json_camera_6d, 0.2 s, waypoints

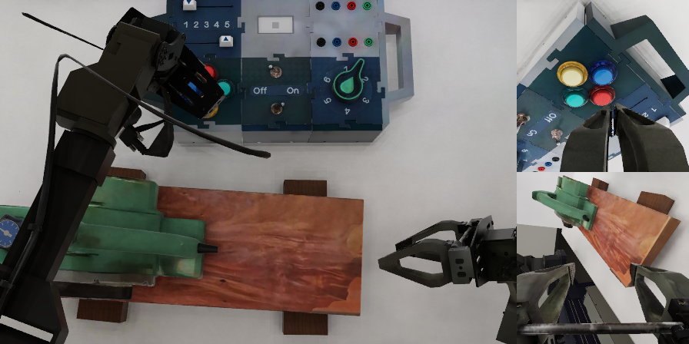R 167 100 724, -86 13 49, 47 -14 87, 69. L -96 -134 795, 10 -5 99, -71 -71 3, 0. Camera 907, 0 -17 -98
{"right": {"position": [0.167, 0.100, 0.724], "rotation": [-0.178, -0.982, -0.060, 0.474, -0.139, 0.870], "gripper": 0.069}, "left": {"position": [-0.096, -0.134, 0.795], "rotation": [-0.702, 0.704, 0.108, -0.706, -0.708, 0.033], "gripper": 0.000}}

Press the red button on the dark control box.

{"right": {"position": [0.186, 0.106, 0.756], "rotation": [-0.056, -0.997, 0.049, 0.440, 0.020, 0.898], "gripper": 0.070}, "left": {"position": [-0.079, -0.149, 0.803], "rotation": [-0.672, 0.727, 0.143, -0.733, -0.681, 0.016], "gripper": 0.000}}
